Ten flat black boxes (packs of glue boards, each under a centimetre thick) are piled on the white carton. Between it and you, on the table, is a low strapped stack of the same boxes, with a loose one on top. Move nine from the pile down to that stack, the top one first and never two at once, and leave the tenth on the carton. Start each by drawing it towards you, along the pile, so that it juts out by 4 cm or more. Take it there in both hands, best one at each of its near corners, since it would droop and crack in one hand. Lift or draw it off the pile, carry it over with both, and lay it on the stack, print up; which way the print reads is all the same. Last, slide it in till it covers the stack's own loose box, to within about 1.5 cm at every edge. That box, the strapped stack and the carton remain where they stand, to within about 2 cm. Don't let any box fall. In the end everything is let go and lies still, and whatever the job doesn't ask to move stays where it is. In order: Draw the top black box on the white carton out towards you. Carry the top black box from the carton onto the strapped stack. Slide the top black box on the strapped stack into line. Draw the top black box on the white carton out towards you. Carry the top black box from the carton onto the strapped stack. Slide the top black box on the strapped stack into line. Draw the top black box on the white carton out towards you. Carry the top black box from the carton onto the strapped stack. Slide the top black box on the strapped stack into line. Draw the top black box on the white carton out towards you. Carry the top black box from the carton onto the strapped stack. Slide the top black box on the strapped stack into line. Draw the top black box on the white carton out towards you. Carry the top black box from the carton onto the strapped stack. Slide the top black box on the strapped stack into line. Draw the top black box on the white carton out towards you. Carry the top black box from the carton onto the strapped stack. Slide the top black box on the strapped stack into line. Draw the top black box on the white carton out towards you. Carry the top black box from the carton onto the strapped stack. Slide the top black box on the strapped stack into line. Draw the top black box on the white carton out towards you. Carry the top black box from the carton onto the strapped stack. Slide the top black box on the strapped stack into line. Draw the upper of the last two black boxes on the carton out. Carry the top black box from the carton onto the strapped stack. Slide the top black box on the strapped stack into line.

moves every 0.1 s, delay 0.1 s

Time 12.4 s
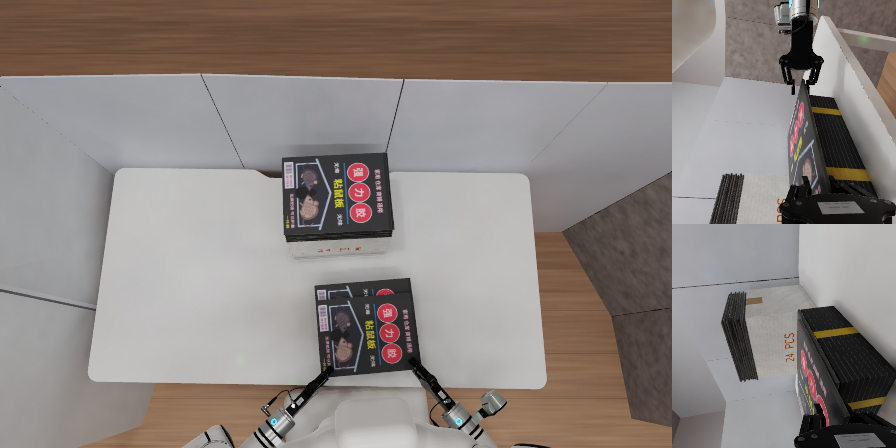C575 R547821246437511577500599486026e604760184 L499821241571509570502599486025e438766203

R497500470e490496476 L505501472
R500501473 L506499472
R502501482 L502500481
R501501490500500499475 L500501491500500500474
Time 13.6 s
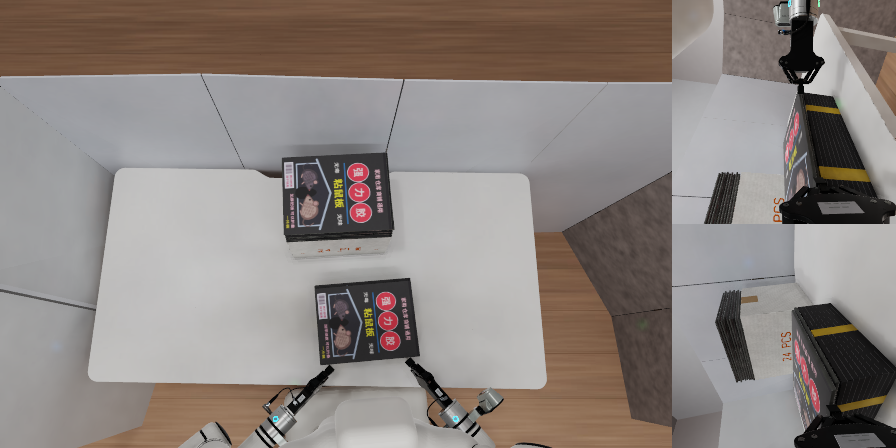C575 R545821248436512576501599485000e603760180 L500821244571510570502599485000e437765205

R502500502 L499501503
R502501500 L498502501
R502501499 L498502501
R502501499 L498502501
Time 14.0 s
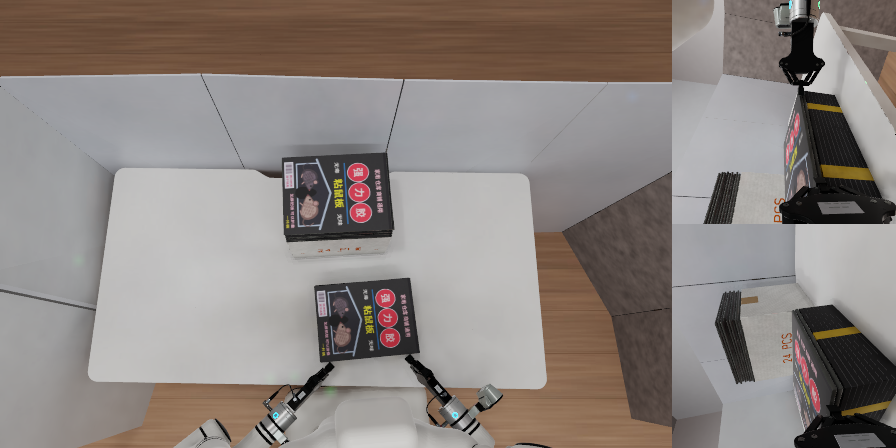C575 R545821249436512576501599485000e604760181 L500821244571509570502599485000e437765206

R502501499 L498502501
L499502501
hold
hold
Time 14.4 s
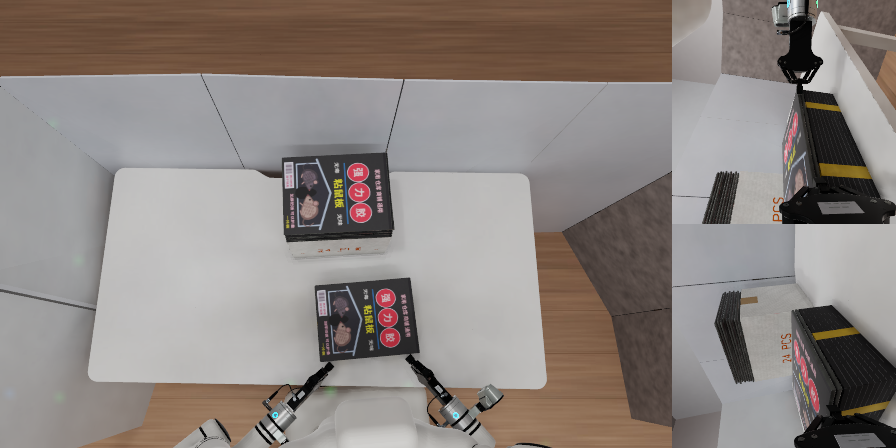C575 R545821248436512576501599485000e604759181 L499821244571510570501599484000e436765207

hold
R500493498 L500492498
R500486495 L500485495
R502482497 L498474502
R502481500 L497467510
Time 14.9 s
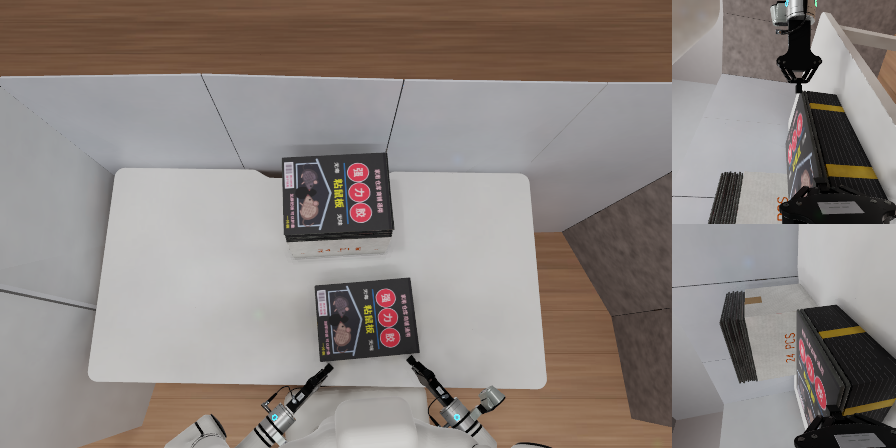C575 R545816248437512576501599485000e608756177 L499816243570511570500599485000e432761213

R503476507500500500514 L497457528500500499514
R503471512500500500507 L498451539500500499506
R503470517500500500510 L498452548500500499507
R501473519500500499505 L499456551
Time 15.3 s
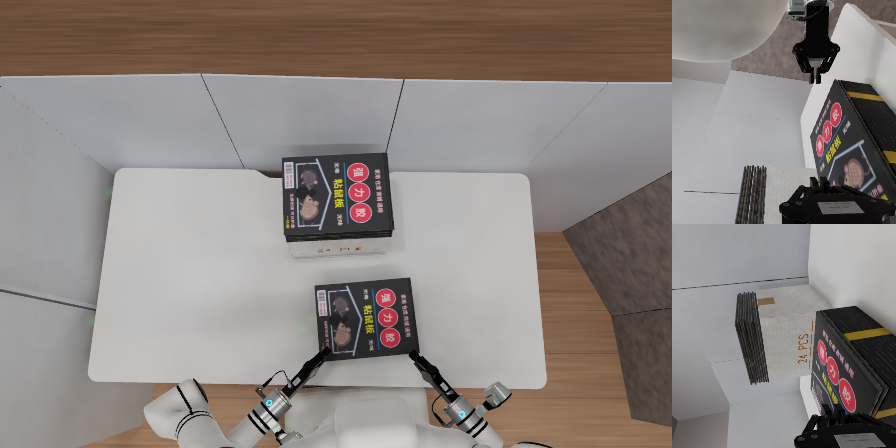C575 R546807251437512576501599484009e614750175 L498800255570510570501599484007e426751229

R500475522501500499514 L500460554498499502511
R499476524502500500510 L500463556496497504508
R499477526502500500510 L501466558495495505508
R498478527502500501505 L502468558494494506500
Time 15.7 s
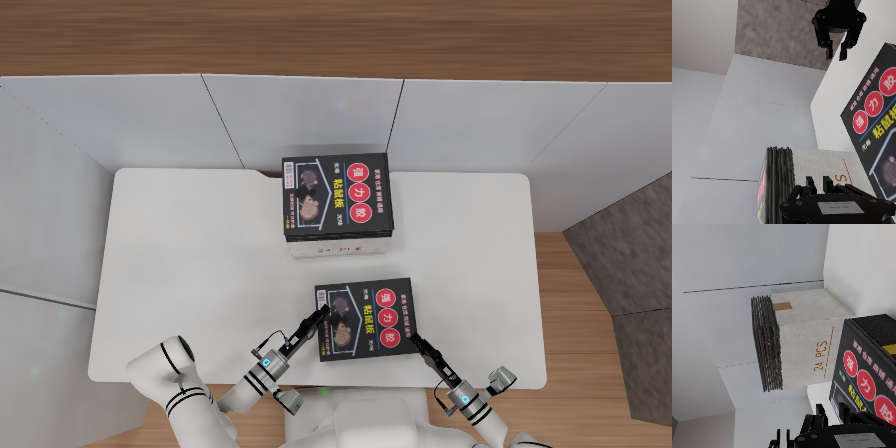C575 R546797261437512577501599486022e619745175 L497784278567517573498598479017e425730248

R497479528503500501500 L502471559493493507500
R497480529504500500500 L502473561492493508500
R496481529504500500500 L504477562492493509500
R496482530503500500500 L504479564492492509500
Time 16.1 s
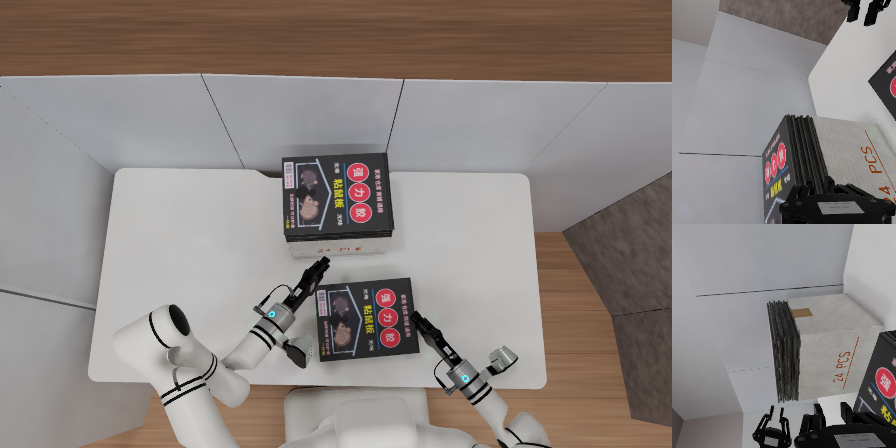C575 R546789272438509578501599490026e621746179 L497775303556533576491594466020e431702258

R495483531503501501500 L505483564491492508500
R495483531504501501500 L506485565492492509500
R494485531504500501500e501508524 L507489565492493509500e544465496
R494485532504500501500e501508527 L508492564492493508500
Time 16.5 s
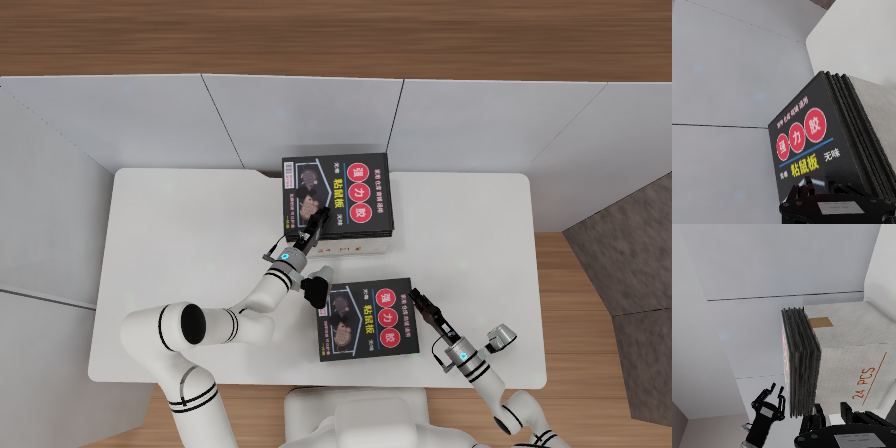C575 R545782287439504579500600495026e621749187 L498769334539551577485585450020e447680258

R493488532503500500500 L507498564492494509500
R494489532503500500500 L508503563492494507500
R494492530 L507506556494495506500
R494495528502500501500 L506509549495496505500
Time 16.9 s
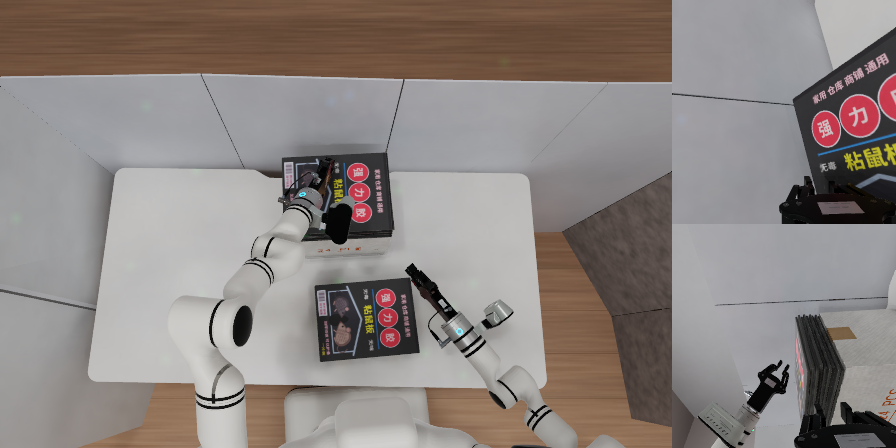C575 R543778300439502579501600498026e621752196 L500768361526562574482579441020e462682260

R495497519 L503510532496497503500
R496498512 L501509518497498502500
R498499506 L500507507e496519504
R498499502 L500504501e492508503
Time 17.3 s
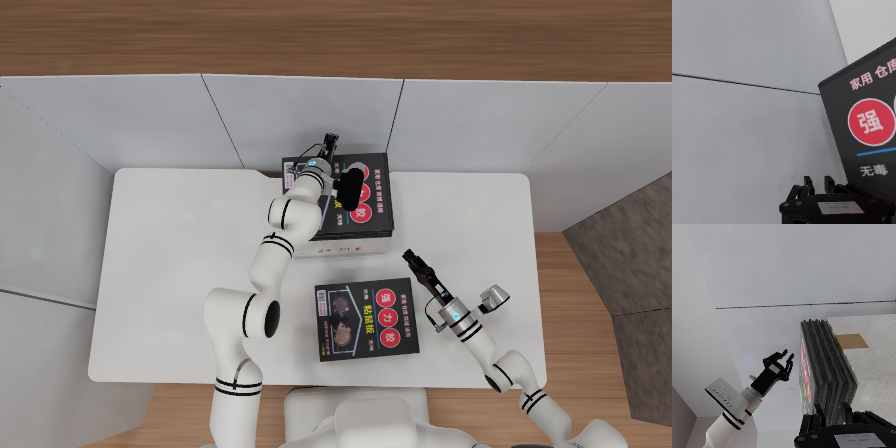C575 R542777305439500579500600500026e620753202 L502770370522565573482576437020e468692263

L497503500
L498501500
L499502500
hold
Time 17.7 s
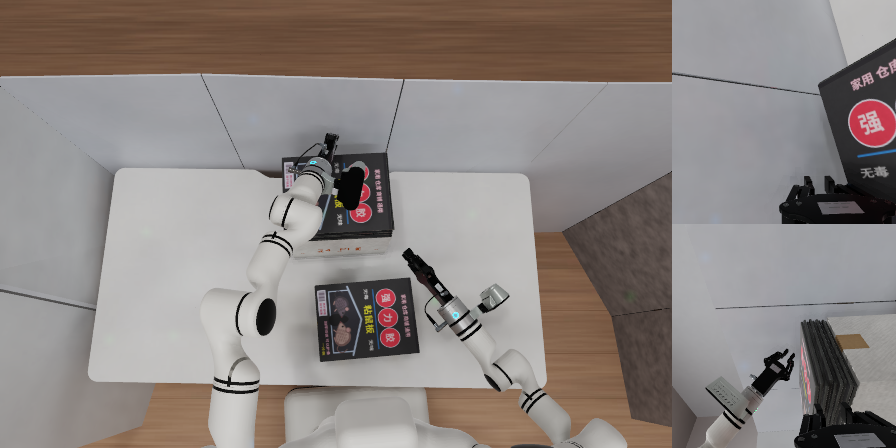C575 R542778305439500579500600500026e619753202 L501771370522566572481576437020e466694264

hold
hold
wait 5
L499505499
L499510499
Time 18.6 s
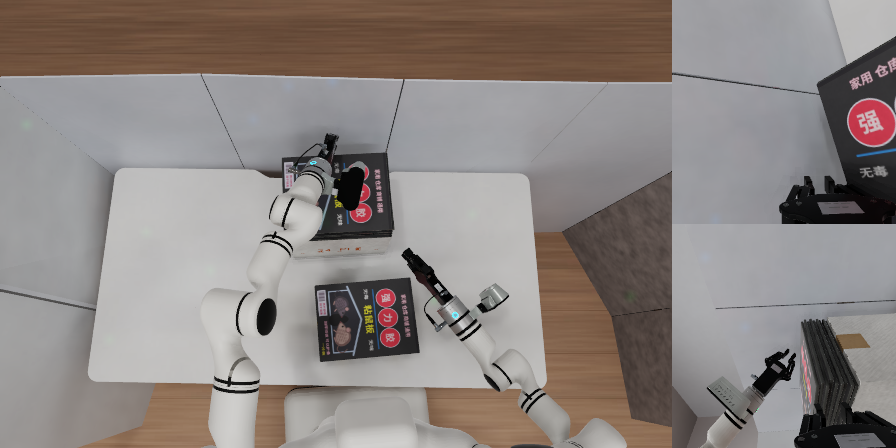C575 R541777305439500579500600500026e619753202 L501771371522565572481576437020e466695264

L500510497
L500507497
L500502492
L501499487
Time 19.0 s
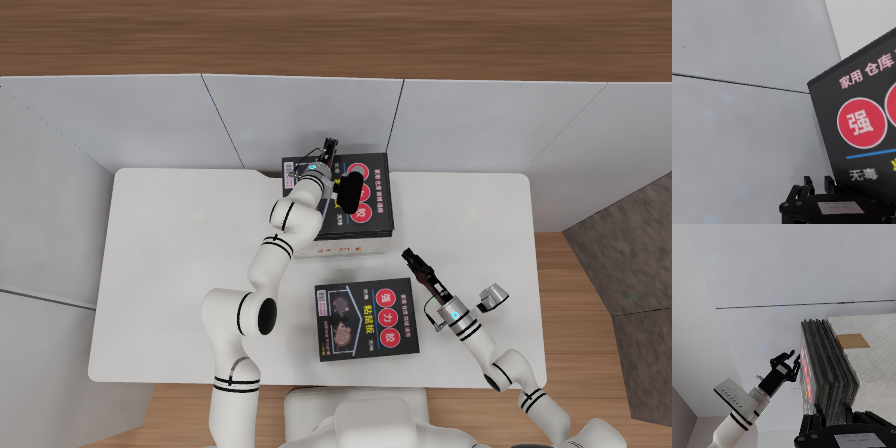C575 R541777305439500579500600500026e619753202 L501775369522566572482575437020e467693263

L502498478
L503499473
L503498471
L502498471
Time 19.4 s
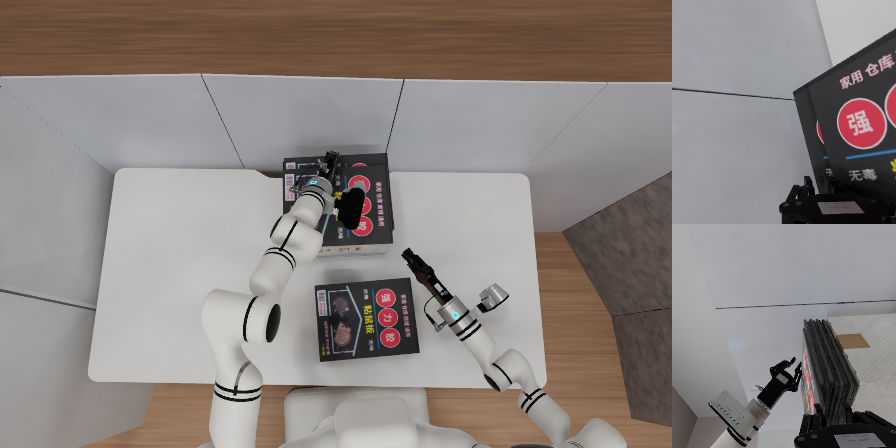C575 R541777305439500579500600500026e619753202 L502775360522566572482575437020e470685261

L500491476
L499483481
L490481482501500499506
L481485479501500499506
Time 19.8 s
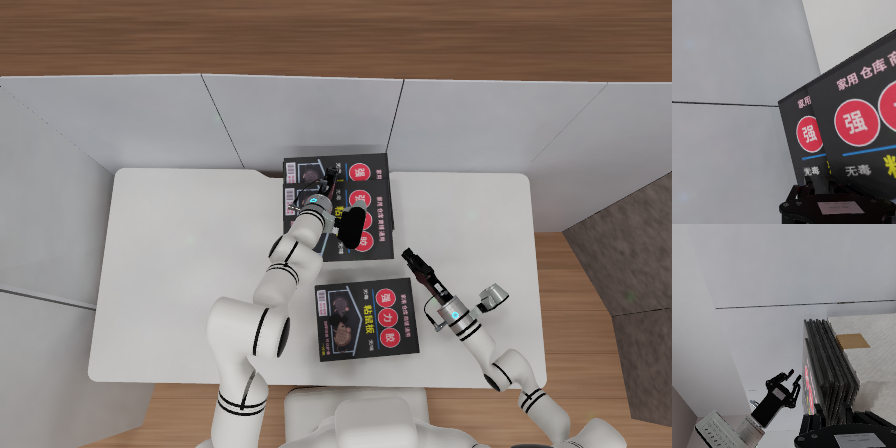C575 R541777305439500579500600500026e619753202 L500771349522566572481575437022e471675256

R499500500 L469490471506504496500
L466490466512509493500
R498500500 L458496461514511490500e446513510
R498499500 L460497461517513488500e439534513
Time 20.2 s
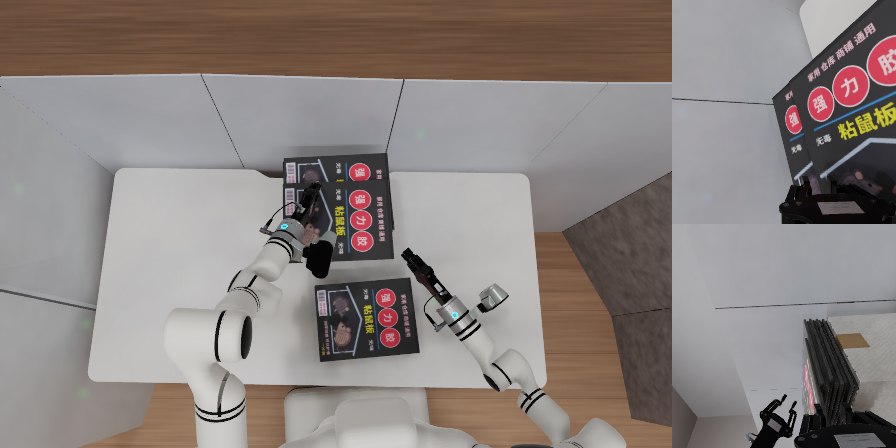C575 R541778305439500579500600499026e619754202 L487767336536552577481585452025e455675255

R498499500 L461503458518514488500
R498500501 L460506457518514486500
R498500501 L462511455518514487500
L466517453517513489500
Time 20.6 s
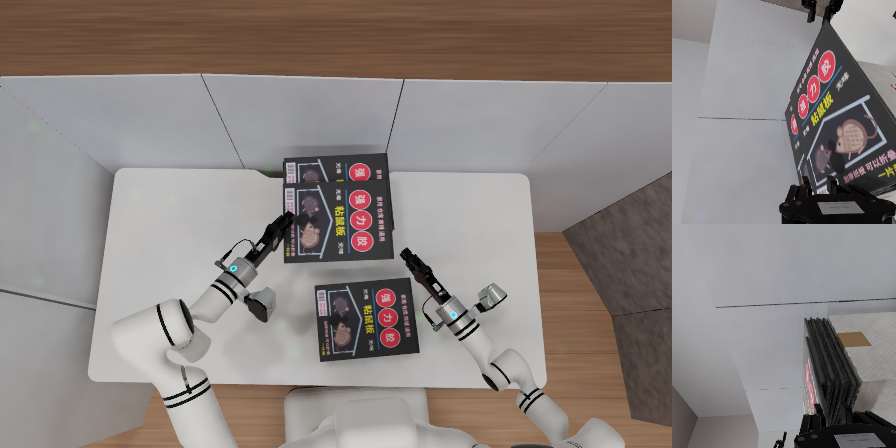C575 R540777306439500579500600500026e619754202 L473767319561521577490598482025e432698257

R499500500 L479522456513511490500
R498500500 L488524461511509492500
L497519474507505495500
L501513485503502497500
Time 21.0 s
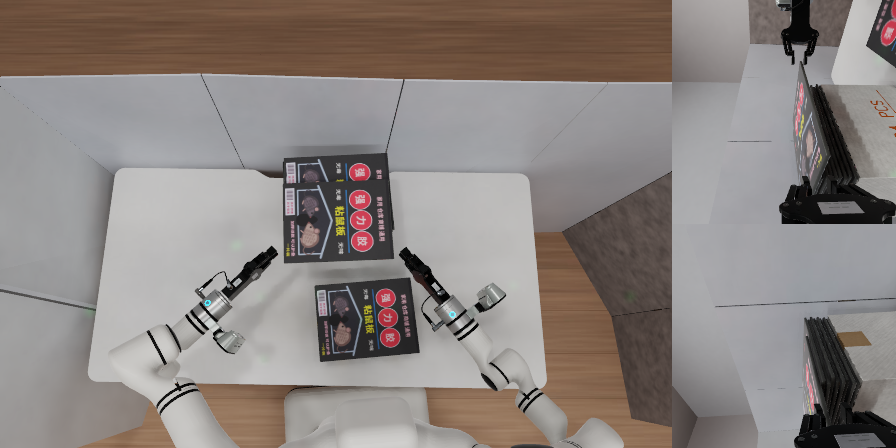C575 R540777306439500579500600500026e618754202 L467775305571503570498600498025e422721250

L502504494
L501501498
hold
hold
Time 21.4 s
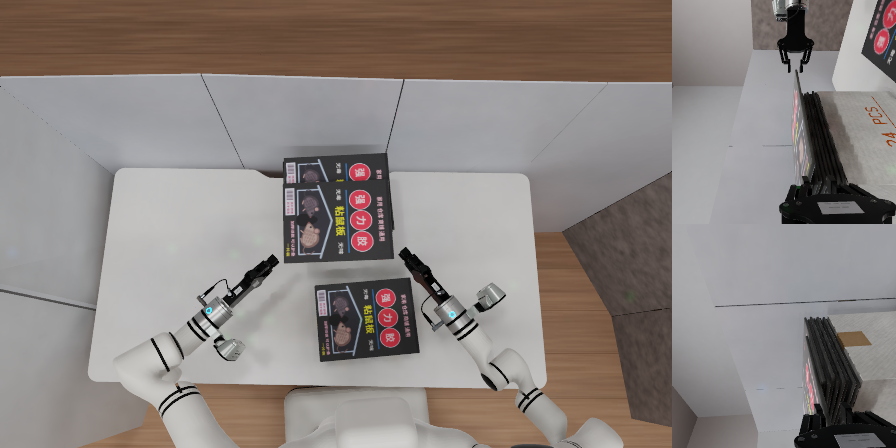C575 R540777306439500579500600500026e617755202 L468777302572500569500600500025e422727248

R487500501 L512499503
R475500502 L523498506500501500500
R471498501500501501500 L526498507
R474498502 L523498508
R484499501500501501490 L514499505500500500490
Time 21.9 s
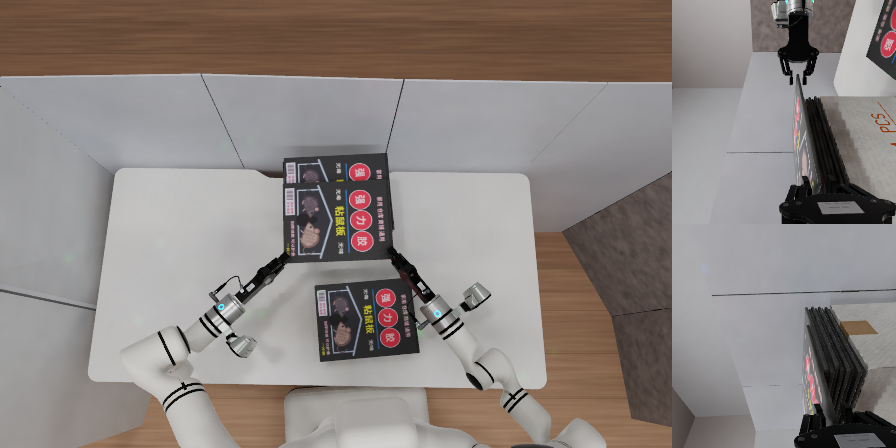C575 R529777306440500580501600500026e611759201 L477777304573500568500600500025e425726251

R493499501500500501490 L506499503500500500490
R499500501500500500478 L501499502500500500478
R500500500500500500483 L501498501500500500483
R500500500500500500494 L501499501500500500494
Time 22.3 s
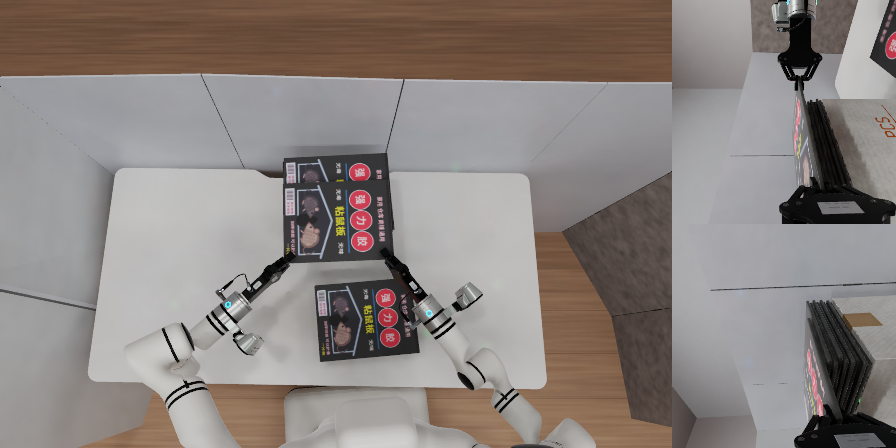C575 R528777307440500580500600500007e609761201 L478777305573500568500600500007e426725252

R500500500500500500494 L500499501500500500494
R500500500500500500494 L500499501500500500494
hold
R500497493 L500497494
R501494487 L500494488
R503492470 L503493471
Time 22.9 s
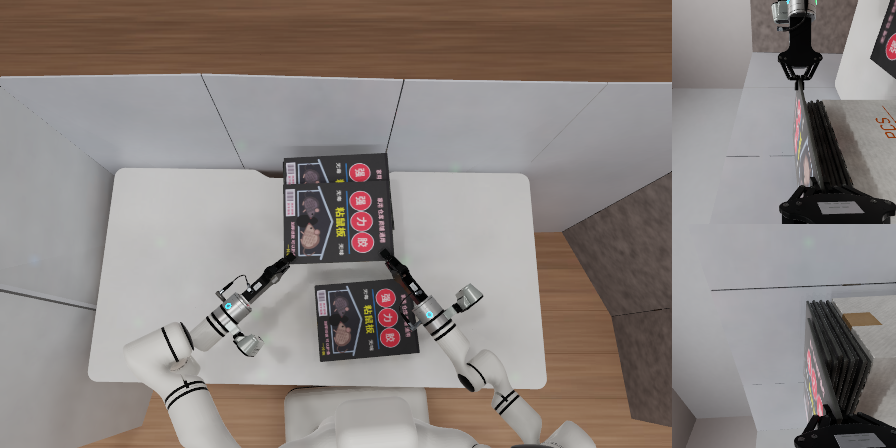C575 R528776305440500580500600500007e609761198 L479776303573500568500600500007e426725252

R506491456 L506492456
R510497444 L510496444
R513500439 L513500438
R517507437499499500494 L516507436498499499494
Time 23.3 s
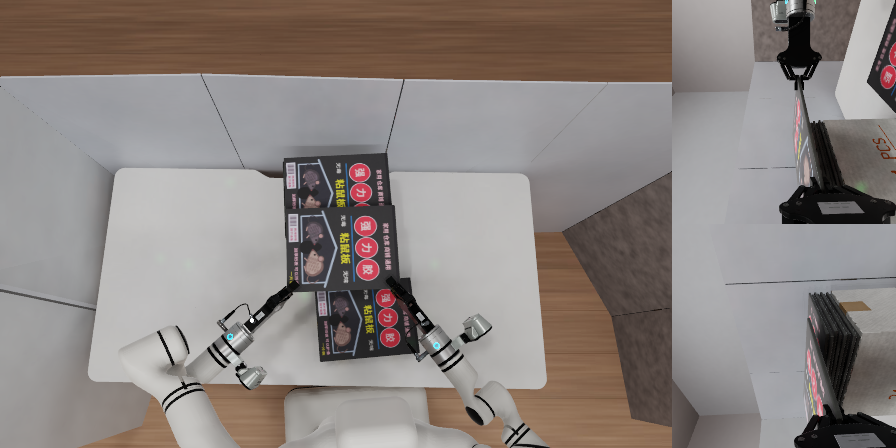C575 R531774283440499580500600501007e613754183 L482773281573500568499600502007e423729248

R519511438e521467474 L519511436e486535467
R521520442498498500494e517472483 L521520439497499498494e487539458
R522527445498498500494 L521527442497498498494
R522538453498498499494 L521538450497498499494
